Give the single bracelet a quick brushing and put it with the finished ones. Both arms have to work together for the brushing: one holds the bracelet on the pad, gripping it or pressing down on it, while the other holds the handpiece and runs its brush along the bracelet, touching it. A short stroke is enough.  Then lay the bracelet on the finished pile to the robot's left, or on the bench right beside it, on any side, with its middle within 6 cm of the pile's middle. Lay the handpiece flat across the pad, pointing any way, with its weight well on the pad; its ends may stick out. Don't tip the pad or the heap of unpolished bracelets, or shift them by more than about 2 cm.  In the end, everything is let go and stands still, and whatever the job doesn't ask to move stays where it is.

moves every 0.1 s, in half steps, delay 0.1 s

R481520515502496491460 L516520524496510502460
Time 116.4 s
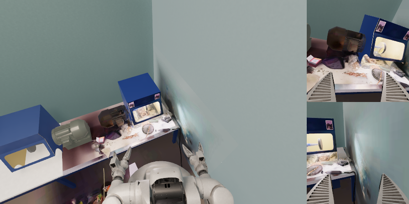C550 R566770374488535593599500512119e561724213 L434775367495541591594472518119e464726207

R462542531506492481460 L530538547492520503460
R444556552507484474460 L546554572489530506460e386612570
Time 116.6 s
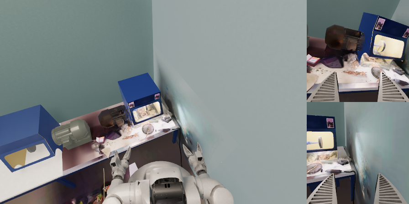C550 R564773375489535593599495514088e562726214 L435778369498543590595474515088e461730209

R436562564504478471486 L557560587488536508460e369616599
R434562573500476473494 L560564589487538512460
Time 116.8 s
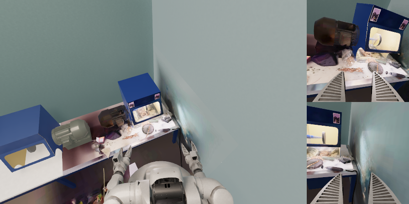C550 R557781381485535592596483522059e566736220 L442786378509549587597476503043e448744219

R435562578494474473500 L559560591487536512478
R438558584488472477500 L563562589487536515494
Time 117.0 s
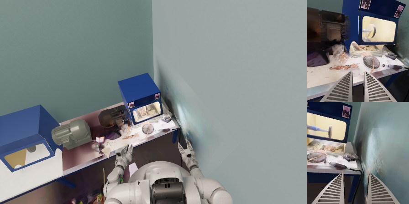C550 R550789388480540590592475531059e571745228 L448793386518554582598479492022e437753232

R442552588486472480500 L559562588487534518500
R446548593482472484500 L557564584487534518500
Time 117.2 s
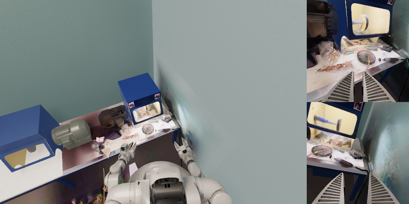C550 R544795395474546585586472542059e575755240 L455800394525559577597484481020e428758246

R447548597481474486500 L554562584487534518500
R453542603479474490500 L553560586486532517500
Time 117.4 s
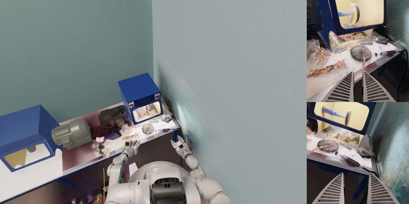C550 R538802403468555578581472552059e579763256 L462808401531564570594487469020e421761261

R455542604478474494500 L550558589486532517500
R456538605476476497500 L535544578490526515500e455474646
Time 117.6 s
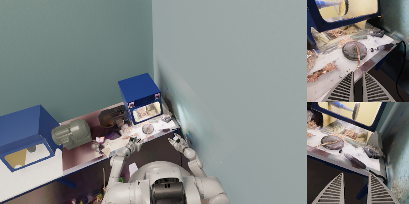C550 R534806410464560571576475560059e581767269 L468813407535568564592489461020e417761273

R455538601476476500500 L520532565493520515500
R468526589482482500500 L506514539496510507500
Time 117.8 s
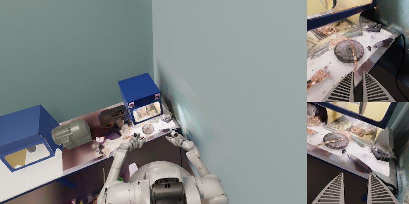C550 R527813420456568558568484571059e583768291 L473819414537574556587492452020e413758288

R477518575486486501500 L494496522
R486506544493492502500 L498498506
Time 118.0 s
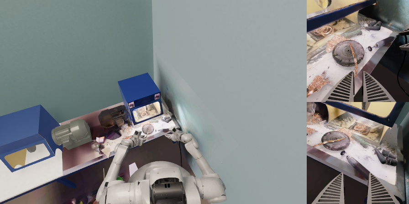C550 R525815426454571553566487574059e583767300 L473819416537574556587493451020e412757292

R499494523 L499498502
R496496502
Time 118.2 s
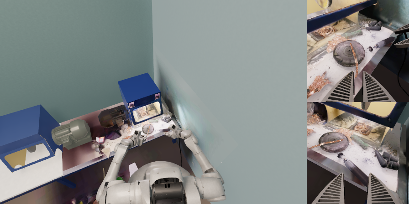C550 R525815430453571551564488576059e582766306 L473819417537574556587493451020e412757292

R496500499
hold
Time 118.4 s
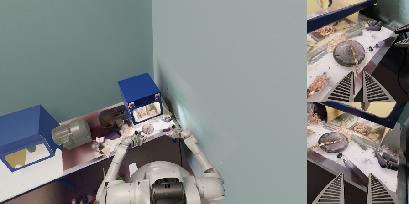C550 R525815430452571551564488576059e582766306 L472819417537574556587493451020e412757292

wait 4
R491506508496498502500 L507510517499502504500
R481514518489496504500 L513520530499502507500
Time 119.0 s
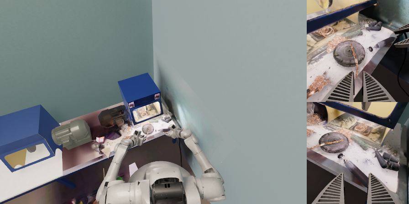C550 R524816430452572550564489576059e582766307 L473819417537574556587493451020e412757293

R478520528490498502500 L514528536502502507500
R475524534493498502500 L515530534502502504500
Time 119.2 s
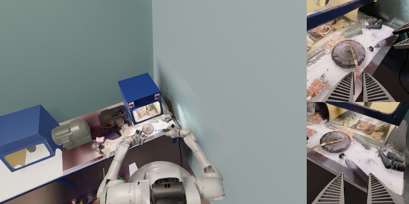C550 R522819432451574546563494578059e580765312 L475822421536575555586495450020e413756297

R479524524 L510526525
R487516518 L507520519
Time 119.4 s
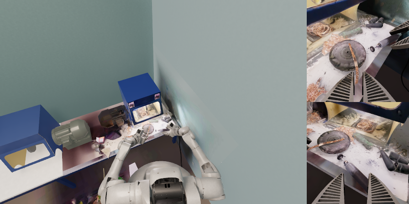C550 R520822435450574544562495578059e578764315 L476825423536576555586496450020e414756300

R491512511 L505514512
R493508508 L505512507
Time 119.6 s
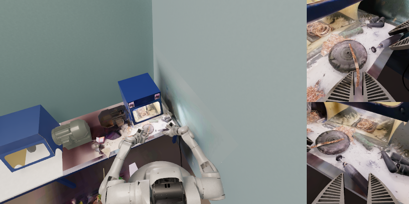C550 R519823435449574544562496578059e578764316 L476827424536576555586496450020e415756301

R498504506 L502506504
L502504501e495496506
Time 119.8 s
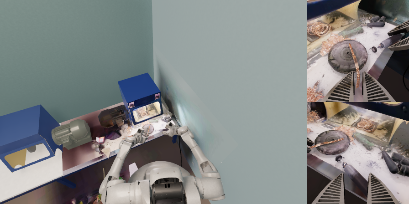C550 R518824436449574544562496578059e577764317 L476827424536576555586496450020e415756301

Le495494506
hold
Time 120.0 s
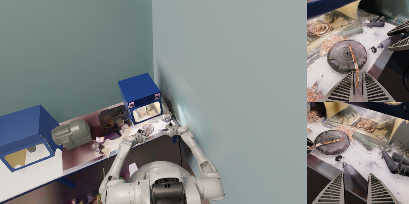C550 R518824436449574544562496578059e577764317 L477827425536576555586496450020e414756301

hold
hold
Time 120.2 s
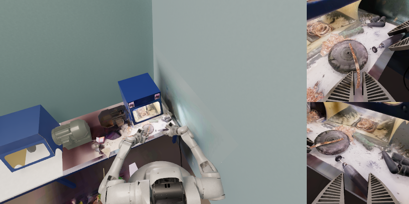C550 R518824436449574544562496578059e577764317 L477828425535576555586496450020e414756301

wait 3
R500500500500500500460 L500500500500500500481
R500500500500500500460 L500500500500500500481
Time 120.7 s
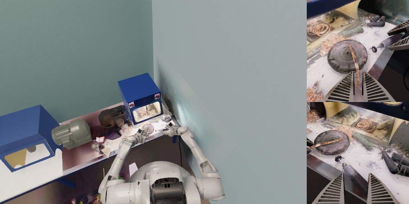C550 R518823436449574544562495578050e577764317 L477828425535576555586496450014e414756301

R501502498500500500460 L500500500500500500494
R504504495500500500477 L500500500500500500494
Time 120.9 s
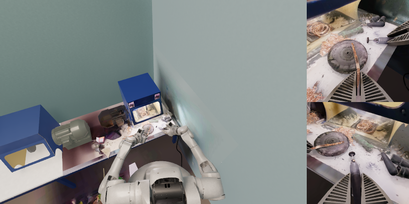C550 R518823437449574545562495578024e577764317 L477828425535576555586496450007e414756301

R504504495498500499478 L500500500500500500494
R503504497497502500478
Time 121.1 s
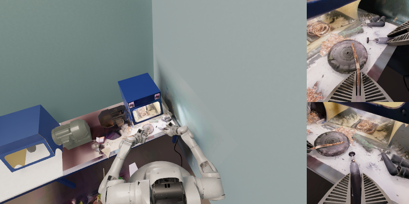C550 R518823437449573545562495579024e577764317 L477828425535576555586496450007e414756301

R503504497
R503504497
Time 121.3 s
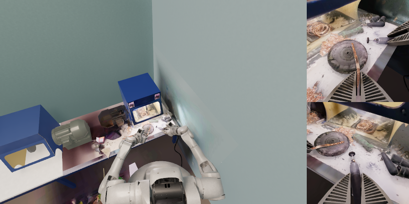C550 R518823436449574545562495578023e577764317 L477828425535576555586496450007e414756301

R503504497
R504504498
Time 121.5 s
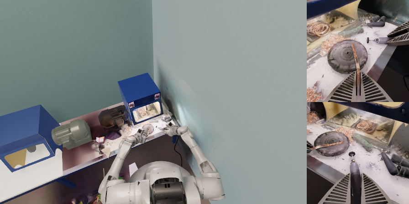C550 R518823436449574545562495578023e577764317 L477828425535576555586496450007e414756301

R504504498
R503504497
R503504497
R503504497
R503504497
R503504497
R503504497
R503504497
R503504497
R497482492504496495490 L500500500499500502494
R492460485508492491490
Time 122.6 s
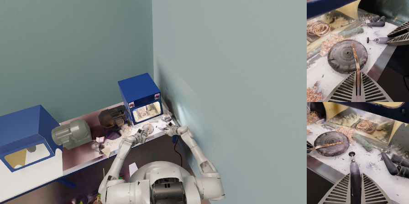C550 R518823436450574545562495578023e577764316 L477828425535576555586496450007e414756302

R465446473509484484490 L500500500496500502494
R448448465510480479490
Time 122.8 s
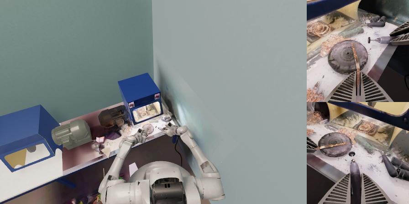C550 R515819432452576544557489581023e578764316 L476828425535576555586497450007e414756302

R431452467508480478490
R428464470507482477490
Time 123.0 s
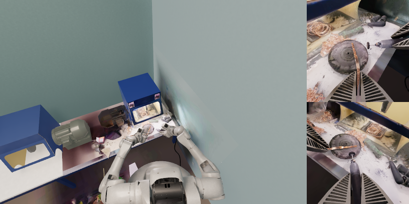C550 R510816428454578542552485584023e579763318 L476827425535576554586497450007e414755303

R440470480506486484490
R457470492506490490490
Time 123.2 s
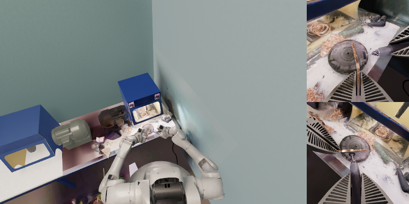C550 R501814424458581540544479587023e577762321 L477827425535577554586496450007e415755303

R477480499504496493490
R489484504 Le493494505
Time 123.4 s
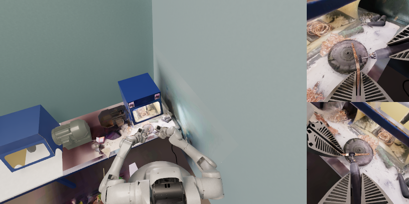C550 R500813423460582540542477588023e577761323 L477827425535577554586496450007e414755303

R498488509 Le493494505
R496492505 L493500502
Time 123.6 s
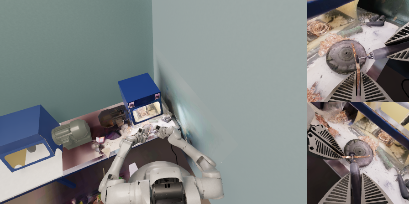C550 R499812423460582541542477588023e576761324 L477827425535577553586496449007e414755304

R497494503
R497494503
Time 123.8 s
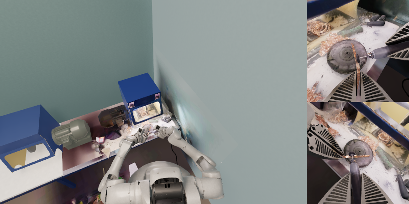C550 R499812423460582541542477588023e576761324 L477827425535577554586496449007e414755304

R497496503
R499496502
hold
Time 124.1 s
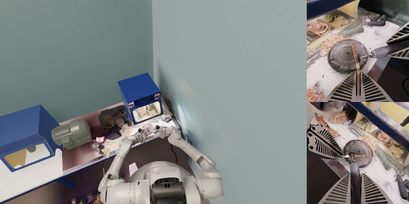C550 R499812423460582541542476588023e576760324 L476827425535577554586496450007e414755304

hold
hold
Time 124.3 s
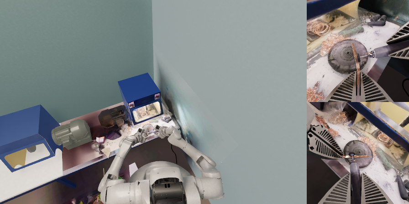C550 R499811423460582541542476588023e576760324 L476827425535577554586496450007e414755304

hold
R499510504
R499520510
R503520515
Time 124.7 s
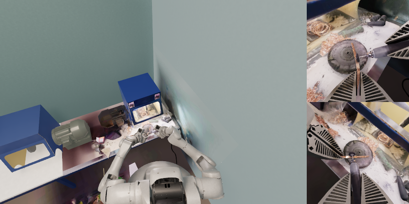C550 R499812424460582541541476588023e576761324 L477827425535577554586496450007e414755304

R506516518
R507510522
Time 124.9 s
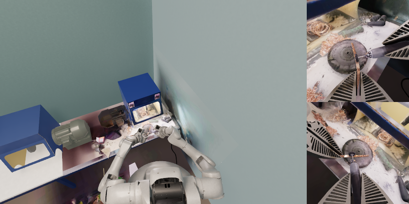C550 R499814425460582541541476588023e575761324 L477827425535577554586496450007e414755304

R508508528
R508506528
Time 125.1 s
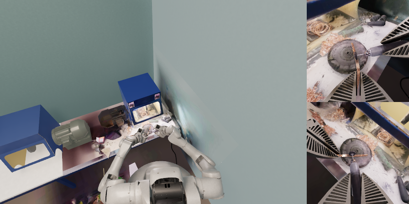C550 R499815428460582541541476588023e575760325 L477828425535577554586496450007e414755304

R510506528
R510506528e489498504
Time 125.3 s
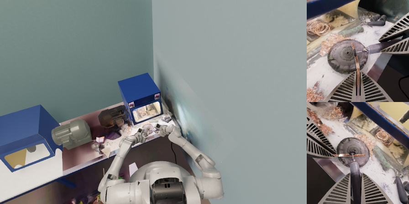C550 R500816431460582541541476588023e574760326 L477828425535577554586496450007e414755304

R509504526e488498505
R506504524
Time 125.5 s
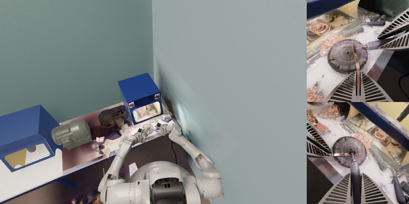C550 R501817433460582541541476588023e573759327 L477828425535577554586496450007e414755304

R507504525
R509500526
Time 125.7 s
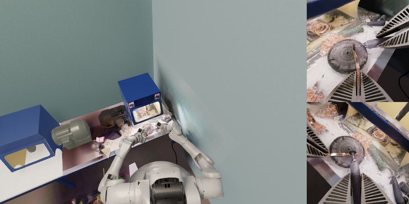C550 R502817435460582541541476588023e573759328 L477828425535577554586496450007e414755304

R507496525
R504478517
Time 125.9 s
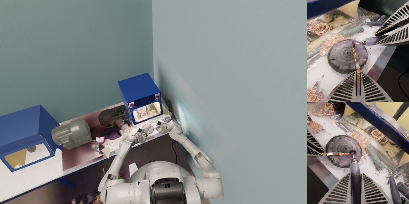C550 R503818438461582541541476588023e572758329 L477828425535577554586496450007e414755304

R501460511
R502470507
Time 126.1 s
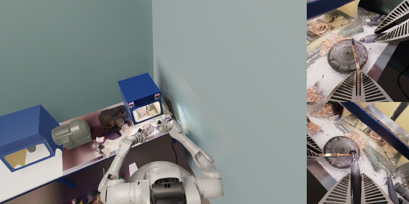C550 R503815439460582541541476588023e572757330 L477828425535577554586496450007e414755304

R503490505
hold
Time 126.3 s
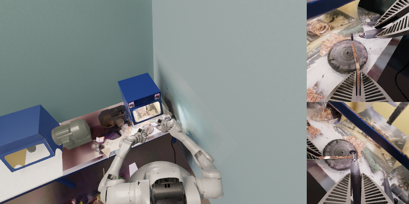C550 R503813440460582541541476588023e573756332 L477828425535577554586496450007e414755304

hold
hold
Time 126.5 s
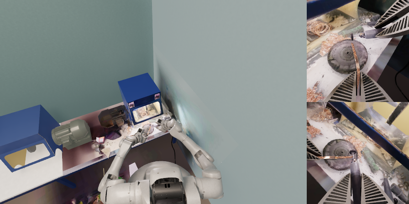C550 R503813440460582541541476588023e573756332 L477828425535577554586496450007e413754304

hold
R489496501502498501490 L483490496499504502494
R474492499503496503490 L465480491497508503494
R455492500503494503490 L432470484497510503494
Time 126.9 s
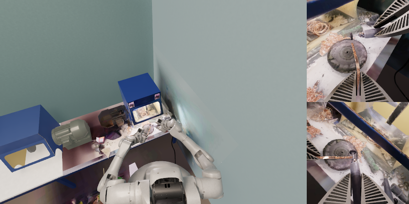C550 R502812440460582541541476588023e572756332 L475827424536577552585496448007e412753304

R442494500503492503490 L413466478499512504494
R429498502505490504490 L399476473499516504494
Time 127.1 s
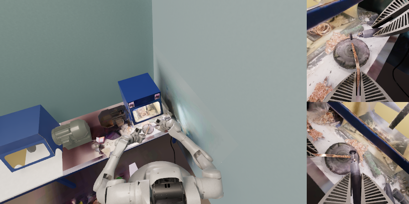C550 R498812440458581541539475589023e570756332 L469824422538578550583496444007e406749303

R424504503506488505490 L394482469497518503494
R426514500505490507490 L382494469496516505494
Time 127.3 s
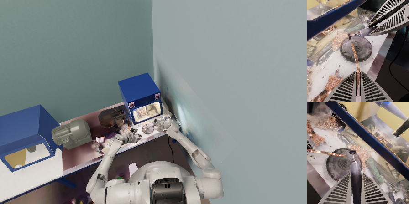C550 R492812440456580541537474589023e567756332 L461821419541578547579495439007e399742300

R435520499503492505490 L384502466496514505494
R449524498502492504490 L397516469497512503494
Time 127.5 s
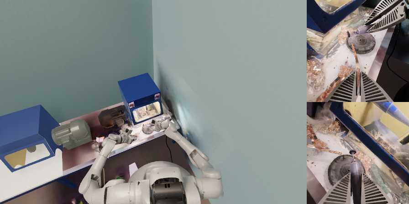C550 R484814440453578541534473590023e564756332 L447820415543580543575495434007e392734297

R460524497503494503490 L412528474497512503494
R476518500 L436532482499508502494
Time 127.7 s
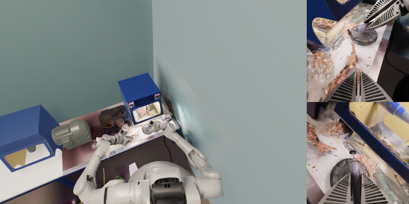C550 R481817441451577541532473591023e562756332 L439822412545580540572495430007e389730296

R483516496 L457530489
R488514495 L478524492500502503494
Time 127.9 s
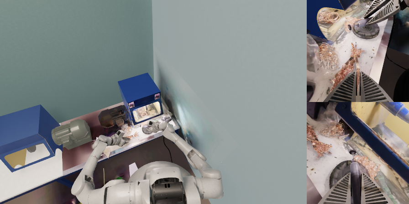C550 R479818441451577541532473591023e561756332 L435824411545580540571495430007e389728296

R491512495 L488518495
R494508495 L494508498
